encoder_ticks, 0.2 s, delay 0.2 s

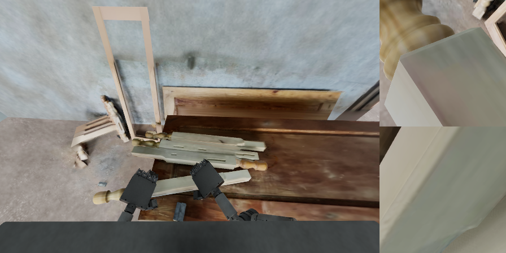R joints 112 -99 -9 25 -91 -54 -61, 332 -93 56, 19 -38 -91, -95 15 -27, 96, tips -105 -26 157, -161 -128 149, -139 -150 151, -52 -80 42, -35 -101 42. L joints -52 -113 -92 70 -146 -51 30, 277 255 64, 10 41 -91, 90 36 26, 97, tips -107 34 154, -154 138 146, -131 159 147, -47 84 40, -29 104 41. Torso joints 19. Base. Camera 38 -1 846, 69 0 -72, 0 -100 0
3319,921,1941,2337,1010,1428,1359,96,-105,-26,157,-161,-128,149,-139,-150,151,-52,-80,42,-35,-101,42,1458,767,996,2850,388,1462,2386,97,-107,34,154,-154,138,146,-131,159,147,-47,84,40,-29,104,41,19,0,0,2048

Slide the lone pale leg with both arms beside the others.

3320,922,1941,2340,1011,1428,1357,53,-106,-37,152,-142,-110,150,-110,-121,151,-52,-80,41,-35,-101,42,1456,768,996,2844,385,1453,2388,54,-107,44,149,-137,120,147,-105,129,147,-47,84,40,-29,103,41,19,0,0,2048
